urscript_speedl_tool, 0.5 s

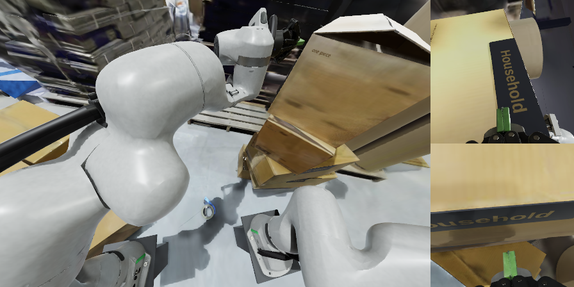R 712 126 428, -40 80 44, 62 -12 78, 0. L 335 133 576, 93 -4 37, -3 -100 -3, 0. Camera 1163, 8 82 56, 100 -9 0

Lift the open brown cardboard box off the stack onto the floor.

speedl(in_tool([0.051, -0.014, 0.033, -0.02, 0.00, 0.03]), a=5) # right
rq_move(255) # right
speedl(in_tool([-0.056, 0.003, 0.036, -0.01, -0.04, 0.00]), a=5) # left
rq_move(255) # left
